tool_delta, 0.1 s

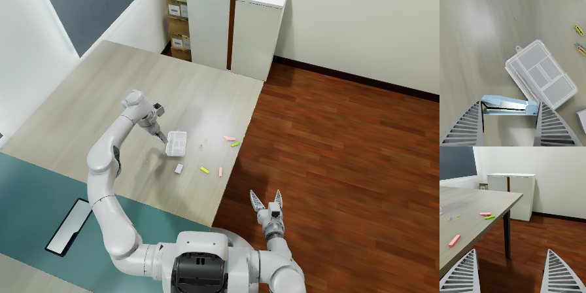R 227 1141 474, -2 40 91, 100 1 2, 111. L -291 1162 786, 11 98 14, 79 0 -62, 92. Camera 1244, 2 85 53, 100 -2 0

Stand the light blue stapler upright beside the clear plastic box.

R500500500500500500502 L526495501503518486496
